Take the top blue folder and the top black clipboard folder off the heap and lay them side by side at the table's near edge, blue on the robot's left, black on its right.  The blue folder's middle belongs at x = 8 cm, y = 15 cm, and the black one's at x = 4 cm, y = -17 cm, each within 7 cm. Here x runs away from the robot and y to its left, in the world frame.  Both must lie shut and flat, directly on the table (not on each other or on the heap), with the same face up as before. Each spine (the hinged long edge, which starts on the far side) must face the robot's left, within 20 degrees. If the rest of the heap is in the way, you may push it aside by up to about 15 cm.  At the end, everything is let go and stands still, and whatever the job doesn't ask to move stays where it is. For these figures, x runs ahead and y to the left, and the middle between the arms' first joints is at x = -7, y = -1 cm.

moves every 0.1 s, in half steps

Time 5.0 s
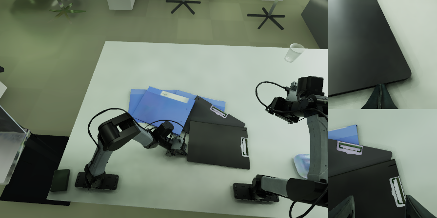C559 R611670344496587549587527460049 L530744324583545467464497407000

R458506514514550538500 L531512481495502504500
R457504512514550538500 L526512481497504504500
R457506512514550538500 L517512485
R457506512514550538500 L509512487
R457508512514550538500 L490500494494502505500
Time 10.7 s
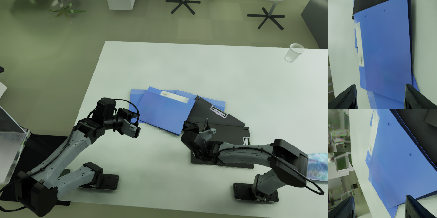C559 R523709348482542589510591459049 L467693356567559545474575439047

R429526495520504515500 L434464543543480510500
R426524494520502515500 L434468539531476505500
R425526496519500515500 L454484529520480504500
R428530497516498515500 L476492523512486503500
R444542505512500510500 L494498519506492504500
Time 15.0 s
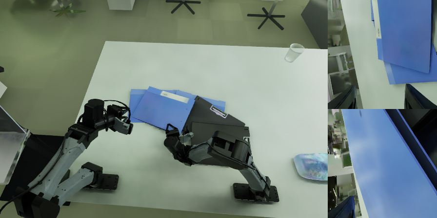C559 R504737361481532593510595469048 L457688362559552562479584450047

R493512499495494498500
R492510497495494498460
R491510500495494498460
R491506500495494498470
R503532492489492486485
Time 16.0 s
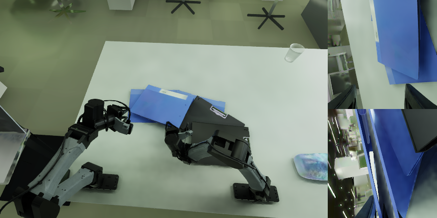C559 R503729364481521596498598478009 L457688362559552562479584450047

R504472485519492489491
R504454485524494495492
R498434487531496500492
R496442487527496505493
R495460485521496506493
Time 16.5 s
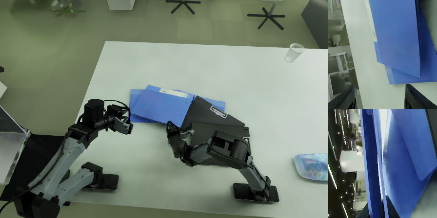C559 R504726363479513597507599489007 L457688362559552562479584450047

R495464489514498511493
R494462492511500514493
R493458495511500517493
R493458495511500517493
R493458495511500519493
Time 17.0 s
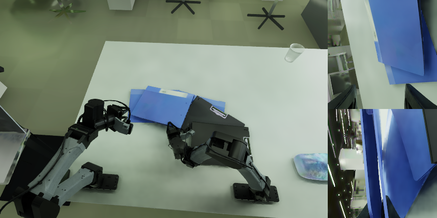C559 R504727362478512597510599490007 L457688362559552562479584450047

R493458495510500520493
R493462495509502518493
R496468497507502514493
R498474501505502511493
R501480502504500509493
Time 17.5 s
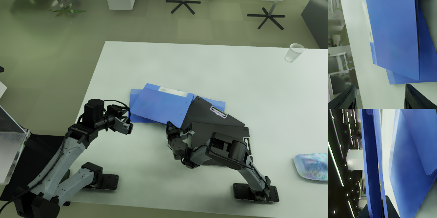C559 R503723361478507597504600494007 L457688362559552562479584450047

R501486502
R501490502
R499494503
R499496503
R498496501
R498496501
R498496501
R498496501
R497496499
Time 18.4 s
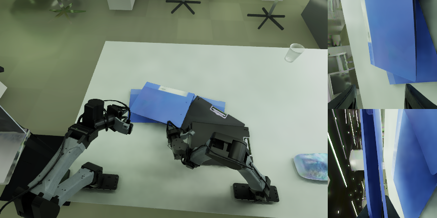C559 R504722361478505597502600495007 L457688362559552562479584450047

R497498499
hold
hold
hold
hold
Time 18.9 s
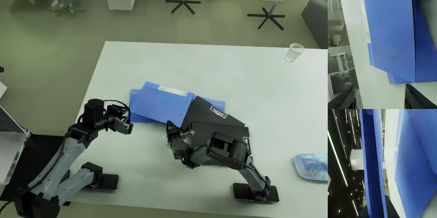C559 R503722361477505597501600495007 L457688362559552562479584450047

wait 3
R506498488500486500493
R509492478502470504493
R511484468503456505493
R507470468508448512493
R498460463509442514493
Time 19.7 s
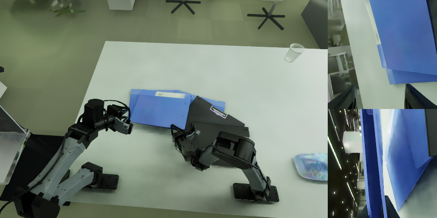C559 R508724356459510591505600492007 L457688362559552562479584450047

R488456457511438514493
R484458450511436513493
R485460447512436512493
R493466444512434510493
R497470444511434508493
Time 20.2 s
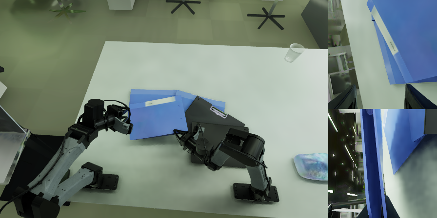C559 R512724348430511571507599491007 L457688362559552562479584450047

R504474445508436507493
R509474445508436507493
R511476446507436505493
R513478449505436506493
R512480452505436506493
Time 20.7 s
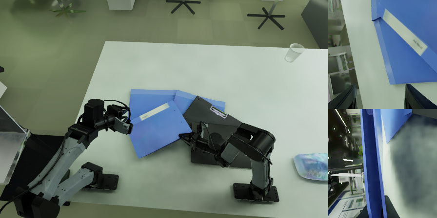C559 R518724343412513545510599489007 L457688362559552562479584450047

R512486452502438504493
R510494451501438502493
R507496450500440500493
R502496454498440501493
R497494461499440503493
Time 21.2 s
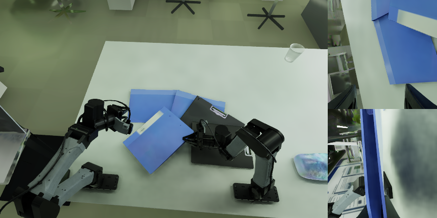C559 R522724338402514516513599488007 L457688362559552562479584450047

R491492464499442503493
R491496462499442503493
R487498460498442501493
R486500458496444502493
R481496465498448501493
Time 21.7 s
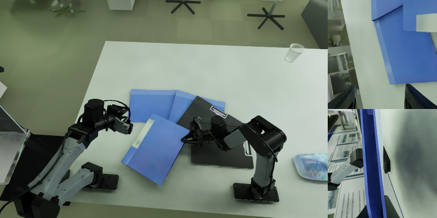C559 R520722335402514487515599492007 L457688362559552562479584450047

R478492468499452503493
R474490470500456504493
R473488471500460504493
R474492466500464504493
R478496468497468504493
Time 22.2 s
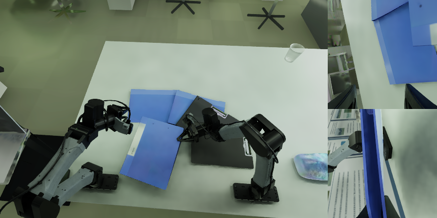C559 R515718335406514470514599501007 L457688362559552562479584450047

R483504470499472503493
R486508476499476503493
R485516483504480503493
R485522487504482505493
R491544486500484500493
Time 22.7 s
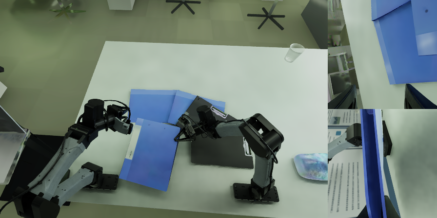C559 R511718335408516465513599509007 L457688362559552562479584450047

R497564484494486496493
R506584475486488485493
R513594467482492477493
R514582469486494471493
R514576473492494466493
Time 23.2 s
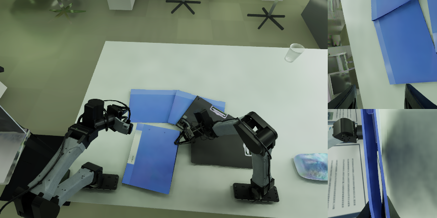C559 R512725334410520461518598509007 L457688362559552562479584450047

R513582480497498457493
R514588482502500448493
R515598481504504440514
R515604486510506433512
R517604489513506431509
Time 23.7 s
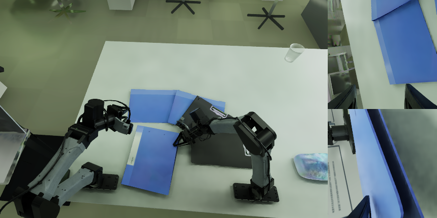C559 R511731333415536463534593513019 L457688362559552562479584450047

R515572495513502445500
R512562497516500450511
R515562495516498450511
R511546490512494461507
R500524487507490477500
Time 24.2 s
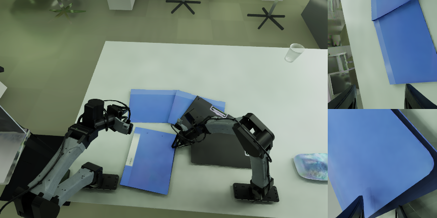C559 R511738334427561469555580524031 L457688362559552562479584450047

R508516489502492486500
R517514494497496490500
R539516497489504487500
R555516498484508485500
R568504498481514483500
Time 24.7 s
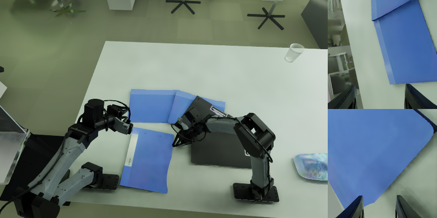C559 R513737336428563471558578525031 L457688362559552562479584450047

R575498490477518480500
R561478493480522481500
R547462500484528481500
R544452490483532479500
R550454476482536476500
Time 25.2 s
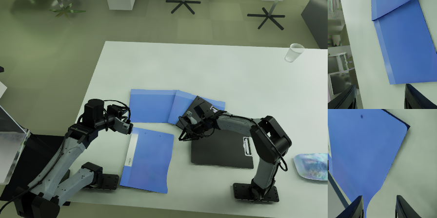C559 R521725339427566482564575516031 L457688362559552562479584450047

R549450459488526484500
R543444450494516492500
R529472459495508494500
R520502473489504492500
R515532480483504488500
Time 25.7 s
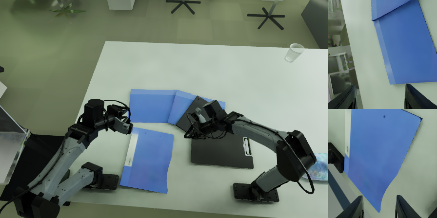C559 R525711335424565493563576515031 L457688362559552562479584450047

R515542480480502485500
R513542480482502486500
R511538481483500488500
R510534484484500490500
R509526487487500491500
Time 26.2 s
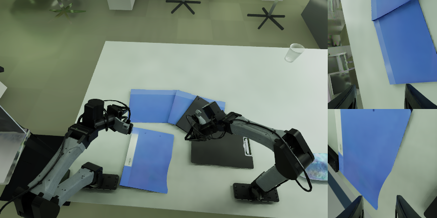C559 R527715334427567489567574510031 L457688362559552562479584450047

R505514491493500495500
R502504495
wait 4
R499498503
R499498503
R499498503
hold
R499498503
hold
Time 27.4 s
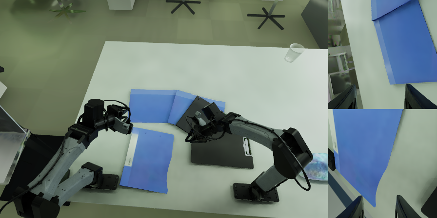C559 R527717333428569488568573508031 L457688362559552562479584450047

R518492505501514497468 L521506498504510498500
R537484508501528493468 L542512495505520497500
R558478510501542488487 L565516491508530494500
R566466517503548488500 L574520488510536493500
R576470519501554484500 L581522488514538491500
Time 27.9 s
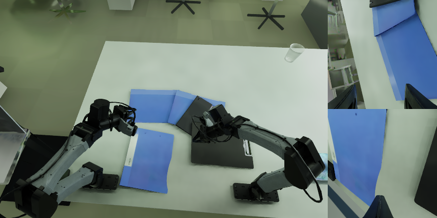C559 R534714333431572501572569497000 L466690361568549554474585455047

R582480513498556481500 L584516486517540489500
R588486506494558478500 L587518482517542489500
R591486505494558478500 L586520480515542490500
R591482505495556480500 L585528479512542492500
R592480502498556481500 L583534475510542493500
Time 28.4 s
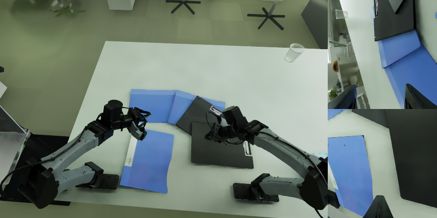C559 R549708334442578522574562474000 L483694357582544537467589468047

R591478500498554483500 L579540471508542494500
R593478499500554482500 L578542469506542495500
R594476501500554482500 L576546465505542496500
R593476499500556482500 L576546465505542496500
R593472499501556484500 L575542466505542496500
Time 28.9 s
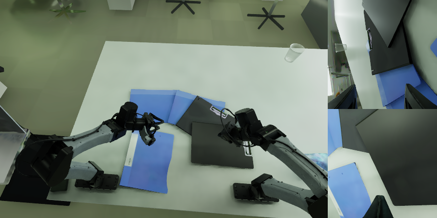C559 R563703333458582539567557453000 L499705351588544515460588476047

R592466502504556485500 L576536468505544496500
R592458506506556484500 L576532470505544493500
R590452507508556485500 L576532468504544494500
R590450507508556485500 L572538465502544495500
R592450506508556485500 L571540463501542497500
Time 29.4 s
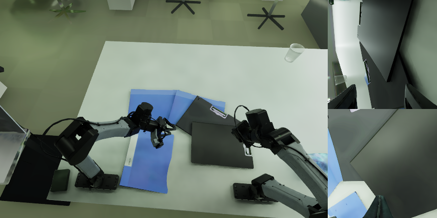C559 R577697334479583552554554436000 L514714346589544492455588487047

R591450505508556485500 L571540468502540495500
R593450504510554484500 L572540470502538495500
R592448502510554484500 L573540480504532494500
R594448501510556484500 L574538487505528491500
R577444507511546490500 L561544488505520491500
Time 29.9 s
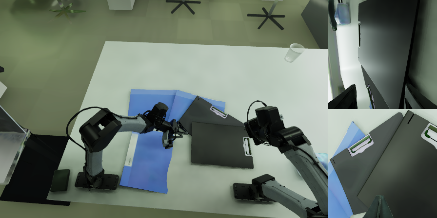C559 R591689335502581559536554424000 L529722343587542476456590497047

R563446511513536494500 L549552487502516495500
R543458510509524496500 L529540486501510497500
R527474505506514495500 L518540487499508498500
R516484501503510496500 L511538486499506498500
R515486499503508496500 L509542487
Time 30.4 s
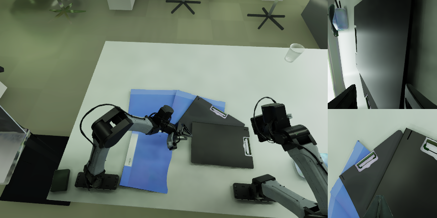C559 R596685337508579561529557423000 L534729343587541472458591500047

R513486500503508496500 L503546483495504504500
R513486500503506496500 L500538482494504505500
R512486501503506496500 L497534484494504505500
R509492500 L495534485494504505500
R504496500 L494534483494504505500
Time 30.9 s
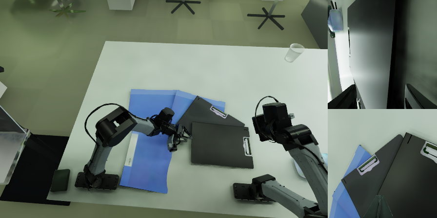C559 R597683337511578562527557423000 L534734342586542471456590500047

L494534483494504505500
L494534483492504506500
L494530483494504505500
L494526483494504505500
L494520483495504504500
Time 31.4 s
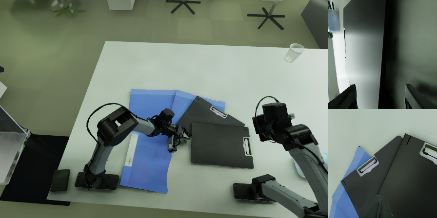C559 R597683337512578561527557422000 L534736342586543471455589499047

L495518485495504504500
L495518485495504504500
L495518485495504504500
L495518485495504504500
L494516487495502504500
L496512491
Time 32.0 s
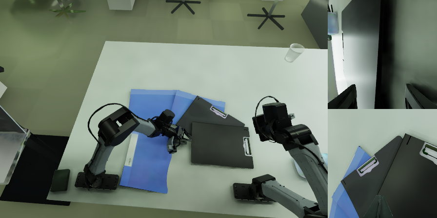C559 R597683337512578561527557422000 L534738340585543469455589499047

L495508494
L496506495
L494506496
L495506498
L495506498
L495506498
L495506498
L496506500
L497506499
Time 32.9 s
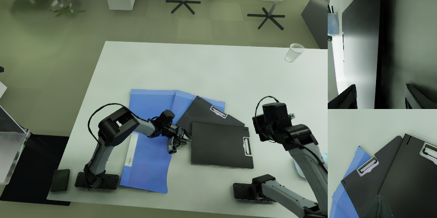C559 R597683337512578561527557422000 L534738340585543469455589499047

L497506499
L497506499
L497506499
L497504499
L498504501
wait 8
L504508500
L511510499
L521512497
L530514497498498501500
L539514492
L542514491
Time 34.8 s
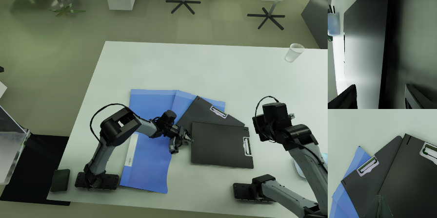C559 R597683337512578561527557422000 L537737339585541468455589497046

L539514488
L539516488
L533514491
L531512491504500503500
L522512496
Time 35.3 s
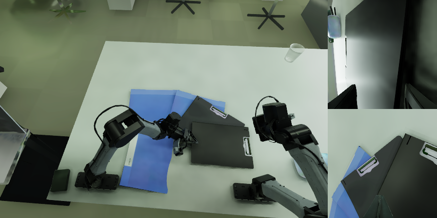C559 R597683337512578561527557422000 L542737336585541467455589497046

L515512499
L513510500504500503460
L513508500503500501460
L516498501505500497472
L513494505504498498483
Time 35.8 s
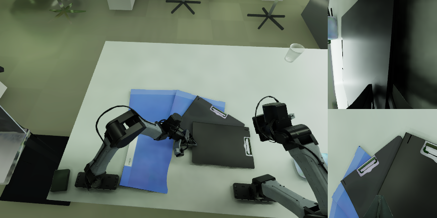C559 R597683337512578561527557422000 L543739335584543467454589498016

L512496506504498498484
L512496506502498499484
L516470506501498484490
L519444506501500470490
L519420506500502458490
L514402506498502450486
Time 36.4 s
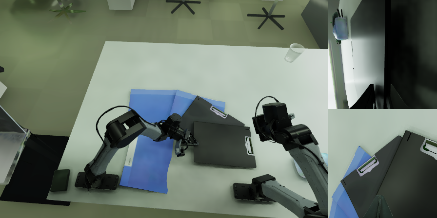C559 R597683337512578561527557422000 L545736335587537467461592500013

R492510497504498489500 L511386508499502443487
R482522495506496479500 L510372511499500438489
R476532492509496469500 L504384527502488444491
R481540489510502462500 L495402540507476450493
R485540492514506460500 L477412549514462455494
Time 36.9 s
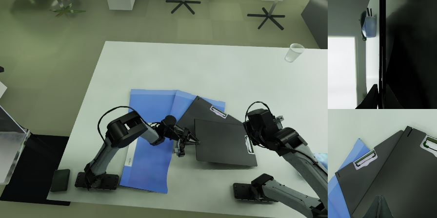C559 R589688335515575565541555427000 L545725334594515470482598492006

R483538493517506458500 L464408555518452460494
R476542492516502459500 L447408552519444466494
R469546491514496460500 L437402548518442469494
R465548488512492461500 L432402544516438472494
R464550486512490461500 L435406540516440472494
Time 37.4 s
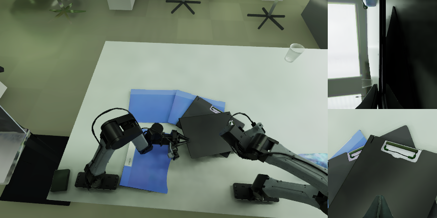C559 R578698332523567570559548435000 L532726339599515500485598491006

R464550484509488460500 L438412541515438475494
R464550484509486460500 L441416538515440475494
R464550486510486457500 L439420539514438478494
R465550483510484457500 L436424542512436479494
R465550483509482454500 L435428545510434480494
